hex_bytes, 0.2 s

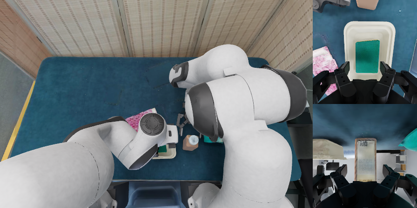R 150 792 161, -12 31 -94, 99 0 -12, 78. L -17 783 125, 0 100 0, 5 0 -100, 67. Camera 867, -1 93 38, 100 1 0

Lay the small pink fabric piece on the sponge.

7CE76762279397D7C41726896C26D18067FC757205
